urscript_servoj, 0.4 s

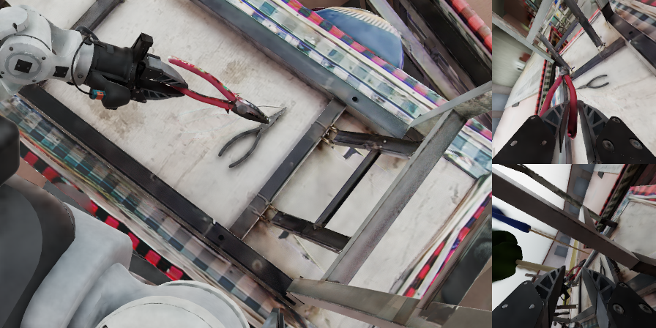R joints -166 -66 93 -94 94 -12 69, 73 -263 825, 96 26 -5, 3 -31 -95, 28. L joints 99 -60 -69 -94 46 -31 -33, 337 43 736, 32 -77 -55, -66 23 -72, 13. Camera 51 -234 1721, 22 11 -97, 47 -88 0
servoj([-2.8891, -1.1479, 1.6234, -1.6469, 1.6467, -0.2079, 1.1966]) # right
rq_move(166) # right
servoj([1.7248, -1.0431, -1.1971, -1.6464, 0.7948, -0.5493, -0.5834]) # left
rq_move(213) # left

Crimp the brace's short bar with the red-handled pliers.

servoj([-2.8789, -1.2266, 1.5266, -1.7694, 1.6900, -0.1105, 1.0875]) # right
rq_move(167) # right
servoj([1.7373, -1.0331, -1.1454, -1.7737, 0.9871, -0.5527, -0.5227]) # left
rq_move(255) # left
